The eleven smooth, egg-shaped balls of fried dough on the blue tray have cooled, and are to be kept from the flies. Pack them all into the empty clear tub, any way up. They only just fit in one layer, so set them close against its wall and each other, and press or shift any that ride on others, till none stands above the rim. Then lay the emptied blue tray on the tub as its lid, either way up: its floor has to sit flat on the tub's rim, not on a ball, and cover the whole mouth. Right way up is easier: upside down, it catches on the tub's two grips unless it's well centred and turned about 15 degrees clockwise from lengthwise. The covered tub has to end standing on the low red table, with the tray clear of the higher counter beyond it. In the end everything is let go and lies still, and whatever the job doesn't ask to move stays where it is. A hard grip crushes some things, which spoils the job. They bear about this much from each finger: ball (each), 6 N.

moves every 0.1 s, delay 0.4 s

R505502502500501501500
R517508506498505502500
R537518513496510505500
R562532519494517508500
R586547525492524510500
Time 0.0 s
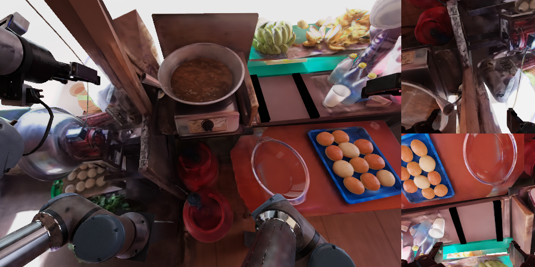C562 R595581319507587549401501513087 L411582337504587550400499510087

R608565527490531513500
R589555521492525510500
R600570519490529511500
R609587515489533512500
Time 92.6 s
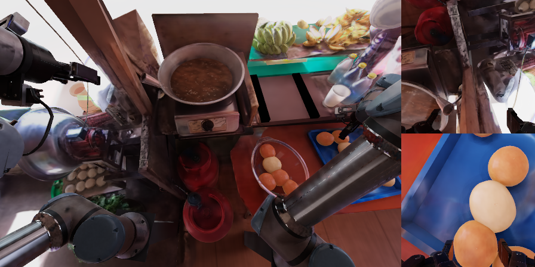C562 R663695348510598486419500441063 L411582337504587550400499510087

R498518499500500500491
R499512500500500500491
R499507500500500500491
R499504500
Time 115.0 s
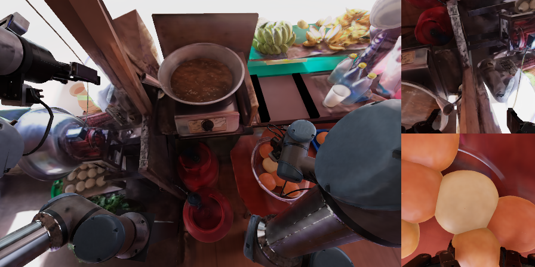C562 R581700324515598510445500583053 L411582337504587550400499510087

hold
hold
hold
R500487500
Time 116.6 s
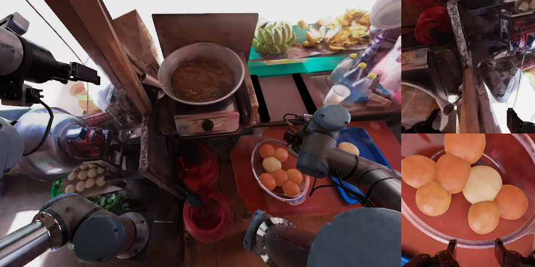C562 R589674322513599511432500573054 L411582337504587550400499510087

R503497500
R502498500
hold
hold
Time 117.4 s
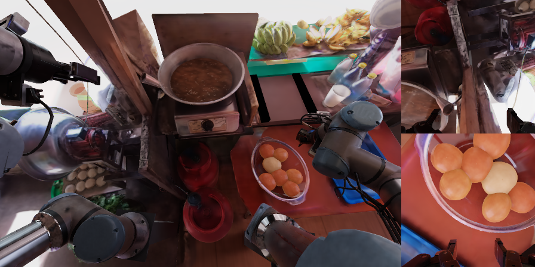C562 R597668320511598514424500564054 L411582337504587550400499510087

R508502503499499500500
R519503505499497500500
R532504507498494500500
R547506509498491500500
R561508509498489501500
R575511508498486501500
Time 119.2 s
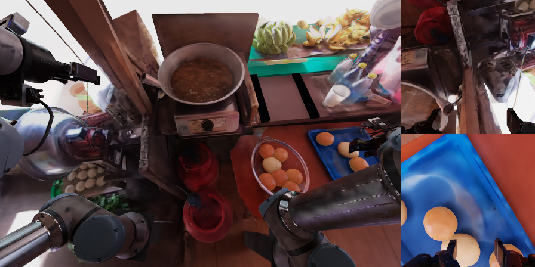C562 R657680318504599513406499534054 L411582337504587550400499510087

R554524460502490499500
R539517470501493499500
R525511480501495499500
R514507488501497500500
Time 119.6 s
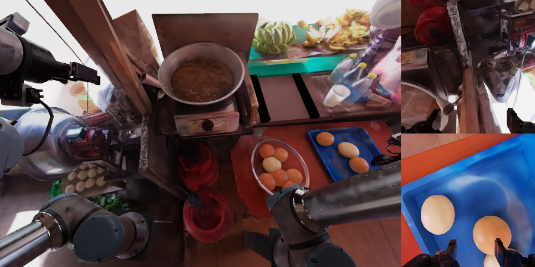C562 R680687306503599516402499520054 L411582337504587550400499510087

R507504494
R504502497
R502501498
hold
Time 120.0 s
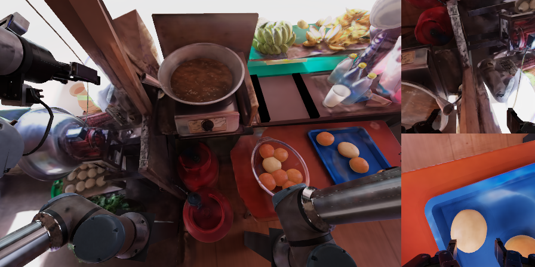C562 R691692299502599517401500514054 L411582337504587550400499510087

hold
hold
hold
hold
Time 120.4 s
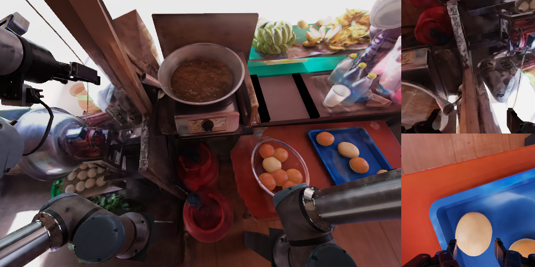C562 R692693298502598518401500513054 L411582337504587550400499510087

hold
R499506500500501500500
R499512500500502500500
R499518500
R498520500499503500500
R498522500
R499523500
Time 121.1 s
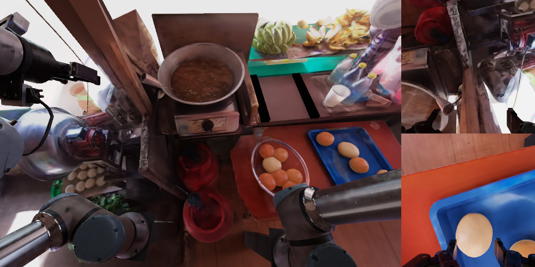C562 R692693297502598518401499513054 L411582337504587550400499510087

R499524501
R499523501
R499517501500500500491
R498511500500500500491
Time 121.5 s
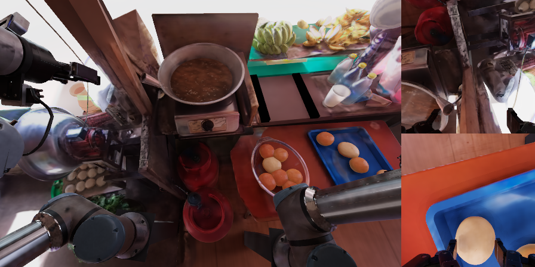C562 R692697297502598517401499515054 L411582337504587550400499510087

R498507500500500500491
R498504500
R499502500
hold
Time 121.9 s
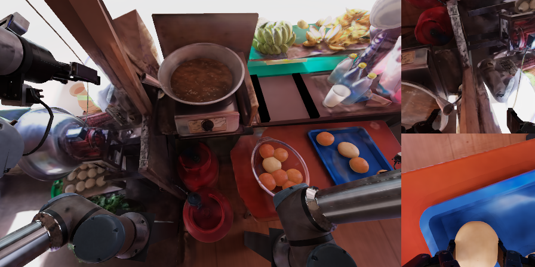C562 R692702297502599517401500516054 L411582337504587550400499510087

hold
hold
hold
hold
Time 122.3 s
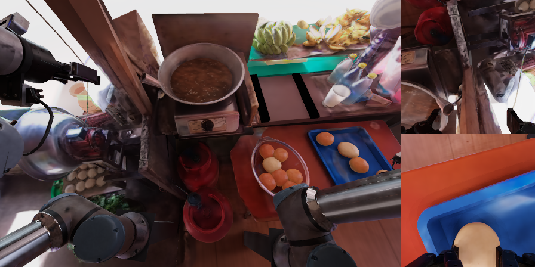C562 R692704297502599517401500516045 L411582337504587550400499510087

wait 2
R500490501
R500480501
R500465501
R501453500
R489439502500492499500
R476429504500484499500
R458429508500476499500
R443431510500471499500
R450450509500477500500
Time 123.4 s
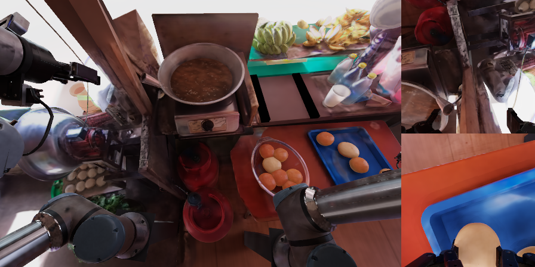C562 R691697297502599517401499515045 L411582337504587550400499510087

R464467506501483500500
R478482503501490500500
R489491502501495500500
R495495501
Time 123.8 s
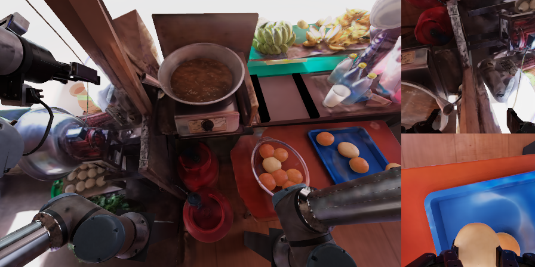C562 R683681299500599517400500499045 L411582337504587550400499510087

R498497501
R499498500
hold
hold
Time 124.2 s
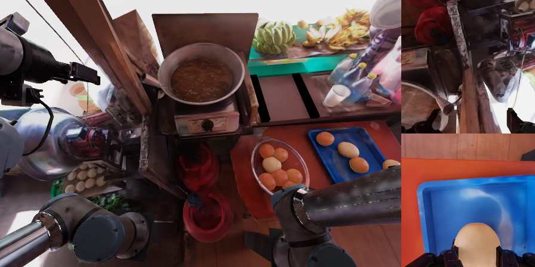C562 R676675300498598517401500488045 L411582337504587550400499510087

hold
hold
hold
R496501505499499500500
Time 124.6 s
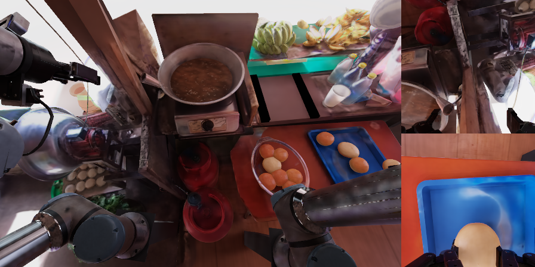C562 R676674300498598518401500487045 L411582337504587550400499510087

R480501518499493500500
R455502536499484500500
R423504555499474500500
R390504569500464500500
R405504557500470500500
R383505558500463500500
R361506554500458500500
R385505541500465500500
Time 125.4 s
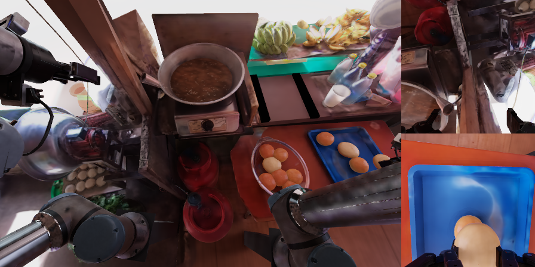C562 R666675308495598517403500476045 L411582337504587550400499510087

R363506535500459500500
R398505522500469499500
R377506515500463500500
R361508504500458500500
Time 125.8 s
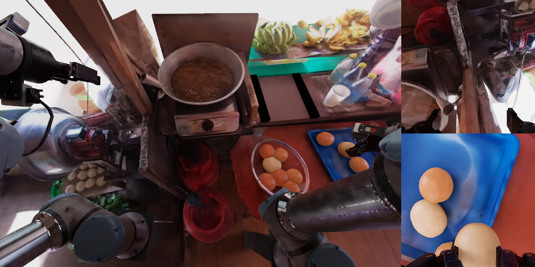C562 R638676322491599514414499448045 L411582337504587550400499510087

R386506500500465500500
R377508490501462500500
R379508480501461500500
R381508472501461500500
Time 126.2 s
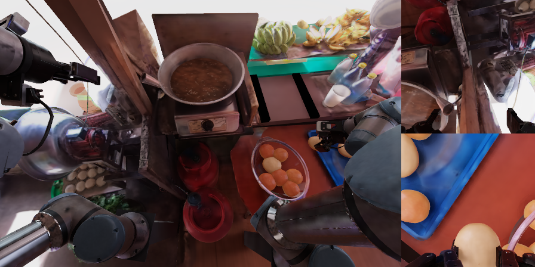C562 R609677329487599511434499425045 L411582337504587550400499510087

R393508469500464500500
R418506472500472500500
R447504480500481500500
R470502487500489500500
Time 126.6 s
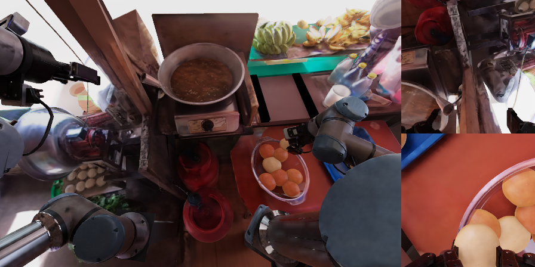C562 R579679327484598507461500408045 L411582337504587550400499510087

R485501493500494500500
R493501497
R496500498
R498500499
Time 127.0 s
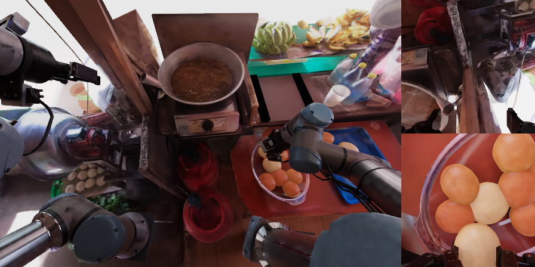C562 R558681321482598502485500401045 L411582337504587550400499510087

hold
hold
hold
hold
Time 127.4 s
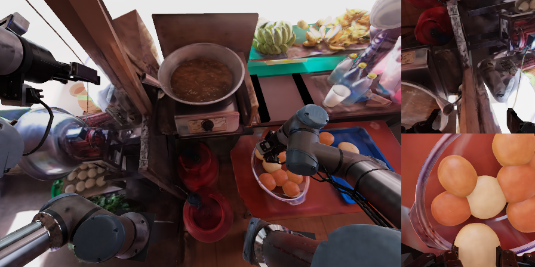C562 R555681320482598502488500401045 L411582337504587550400499510087

hold
R505497503500503499500
R518486513499509499500
R538468525498519497500
R561445537497530496500
R584422543495541495500
R571432534496535496500
R584415530495541495500
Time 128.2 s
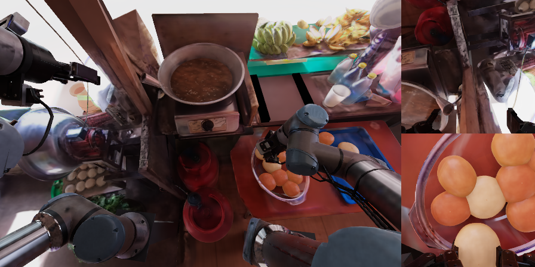C562 R556680320483599502486499401045 L411582337504587550400499510087

R593399521495547494500
R576416514496538495500
R583401505496544495500
R584391494496547494500
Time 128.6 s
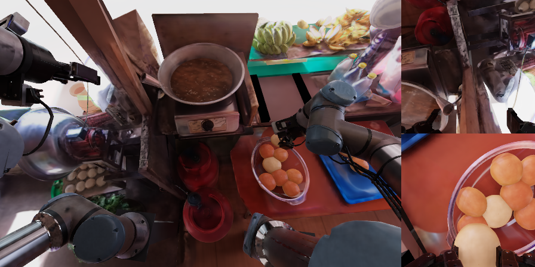C562 R572665329487599502460497409045 L411582337504587550400499510087

R566412492497538495500
R566405483497540495500
R559407476497538495500
R552411472497536496500
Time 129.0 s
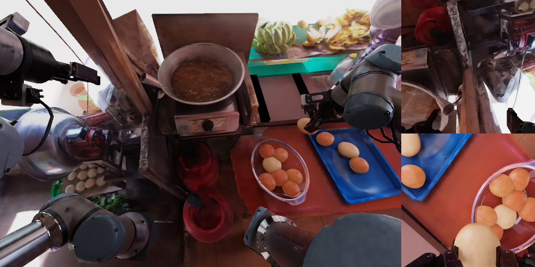C562 R592644334492600502431496428045 L411582337504587550400499510087

R541427474498529496500
R527449481499520497500
R516469488500512498500
R509484494500507499500
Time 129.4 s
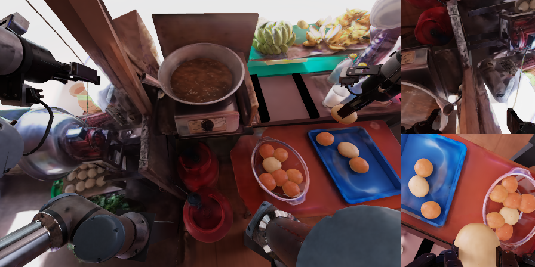C562 R608621331497600501411498455045 L411582337504587550400499510087

R505492497500504500500
R503496499
R502497500
hold
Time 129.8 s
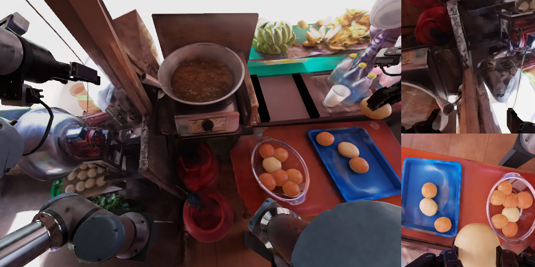C562 R616607326500600500404500473045 L411582337504587550400499510087

hold
hold
hold
hold
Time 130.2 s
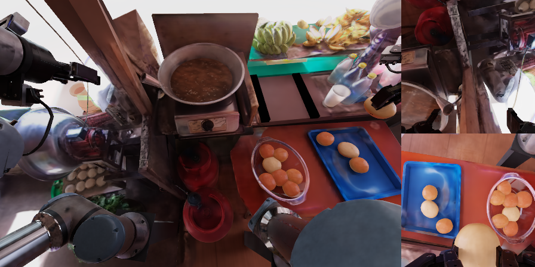C562 R617606325500600500403500476045 L411582337504587550400499510087

hold
R497507502500497500500
R489522509501490501500
R476547518502481502500
R458574525502469503500
R438601528503459505500
R446585522503465504500
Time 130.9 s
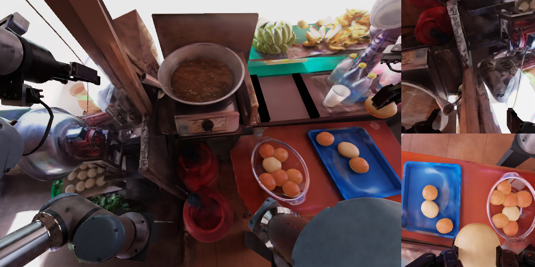C562 R617606325500600500403500476045 L411582337504587550400499510087

R431599517504459505500
R416609508504453505500
R430589503504462504500
R416598493504456505500
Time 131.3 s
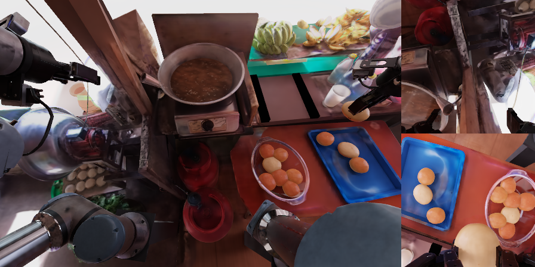C562 R609621331497600501411498455045 L411582337504587550400499510087

R408600480505453506500
R425579480504463505500
R420580470504461505500
R422574463504462505500
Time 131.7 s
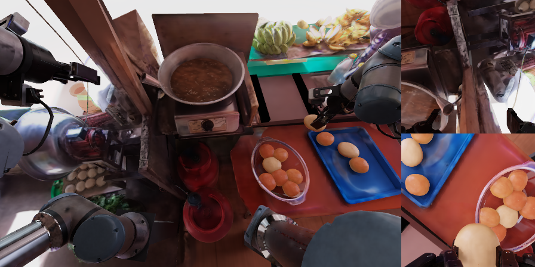C562 R592645334492600503432497427045 L411582337504587550400499510087

R427567460504464504500
R440553463504470503500
R459535473503480502500
R476521482502488501500
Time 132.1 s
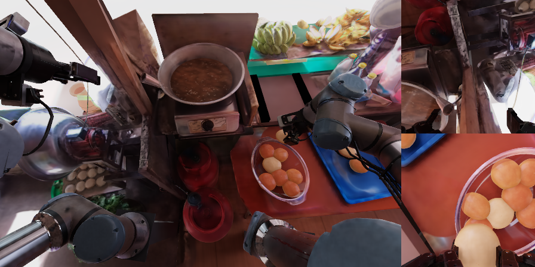C562 R572666330487599503460497408045 L411582337504587550400499510087

R487511490501494501500
R494506495500497501500
R497503497
R498501498
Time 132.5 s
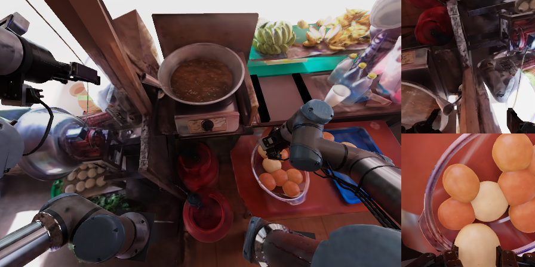C562 R558679321483599502484500401045 L411582337504587550400499510087

hold
hold
hold
hold
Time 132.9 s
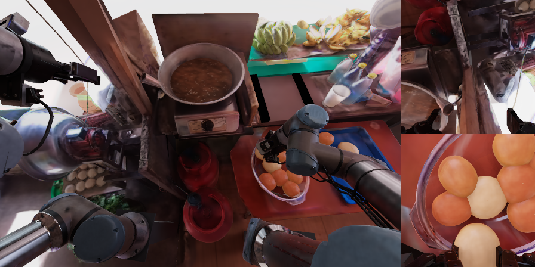C562 R555681320483598502488500401045 L411582337504587550400499510087

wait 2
R505496504500502499500
R518485513499509498500
R538468526498518497500
R562446537497530496500
R584422543495541495500
R571433534496535495500
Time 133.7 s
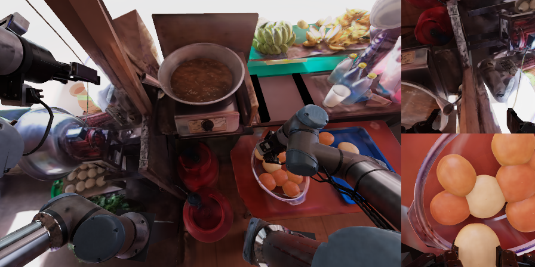C562 R555681319482598502488499401045 L411582337504587550400499510087

R584416530495541495500
R593400521495547494500
R576417514496538495500
R584401505496544494500
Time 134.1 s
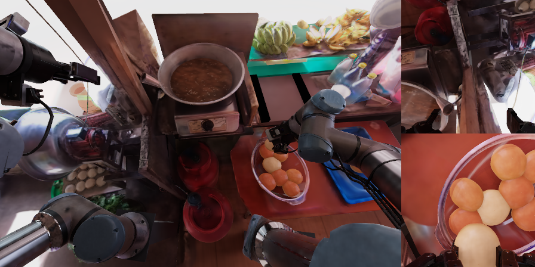C562 R567670327486599502467498405045 L411582337504587550400499510087

R585391494496547494500
R567412492497537495500
R566405483497540495500
R559407476497538495500
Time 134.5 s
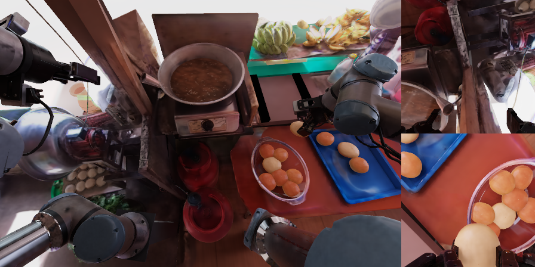C562 R587649333491600502437496422045 L411582337504587550400499510087

R553412472497536496500
R542427475498530496500
R528450481498520497500
R517470488499512498500
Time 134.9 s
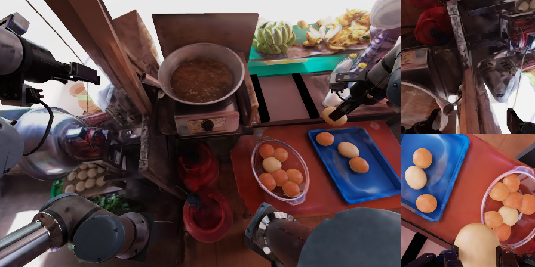C562 R605626332496600502414497448045 L411582337504587550400499510087

R509484493500506499500
R505492497500503499500
R503496499
R502498500
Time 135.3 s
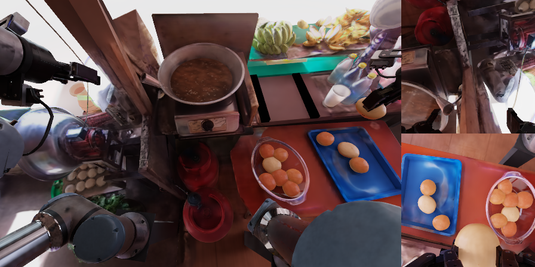C562 R615609326499600500404499472045 L411582337504587550400499510087

R502499500
hold
hold
hold
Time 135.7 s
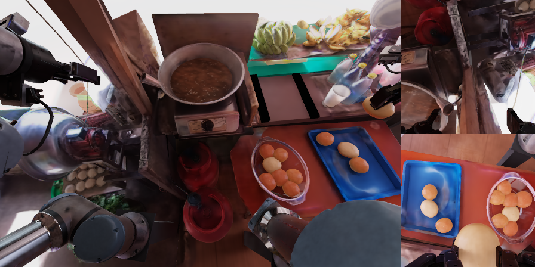C562 R616606325500600500403500475045 L411582337504587550400499510087

hold
R497506503500498501500
R489522509501491502500
R476546518501481503500
R457575526502470504500
R438601529503459505500
R445586522503465505500
R430600517503458505500
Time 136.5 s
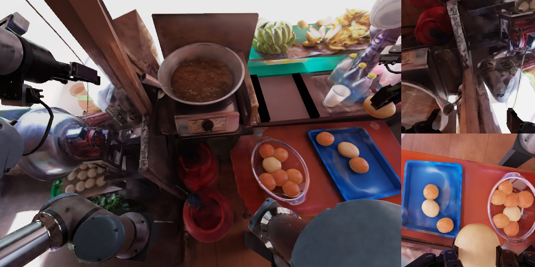C562 R616607326500600500404500473045 L411582337504587550400499510087

R415610507504453506500
R429589503503462505500
R415599492504456506500
R407601480505454506500
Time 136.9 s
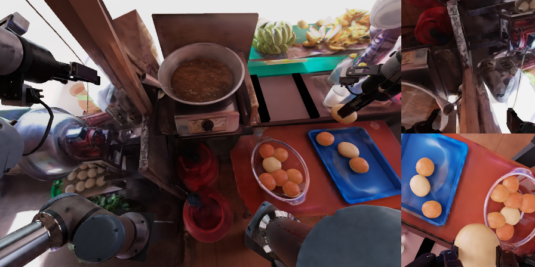C562 R605627332496600502415498448045 L411582337504587550400499510087

R424580480504463505500
R419581470504461505500
R421574462504462505500
R426567459504464505500
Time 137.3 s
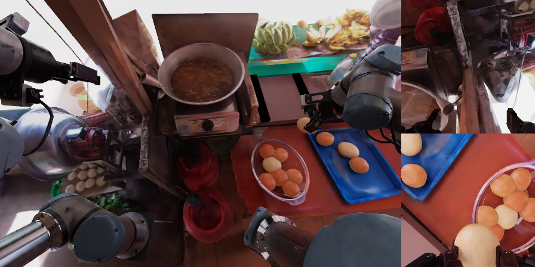C562 R587650334491600503438497422045 L411582337504587550400499510087

R439554463503470504500
R458536472502479503500
R475521482501488502500
R486511490501493501500
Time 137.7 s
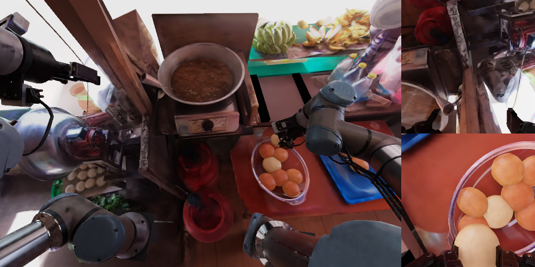C562 R568670328486599503467498406045 L411582337504587550400499510087

R492506494500497501500
R495503497
R497502497
R498502498
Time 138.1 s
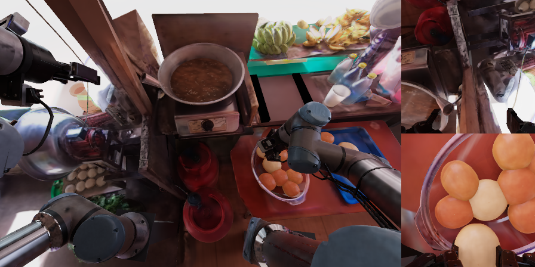C562 R557680321483599502486500401045 L411582337504587550400499510087

R499501499
hold
hold
hold
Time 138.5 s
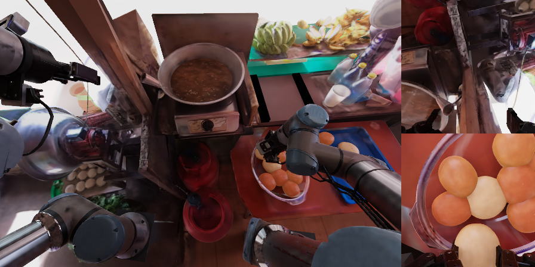C562 R555681320483598502488500401045 L411582337504587550400499510087

hold
R505496504500502499500
R518485513499509499500
R538467525498519497500
R561445536497530496500
R584421542495541494500
R571432534496535495500
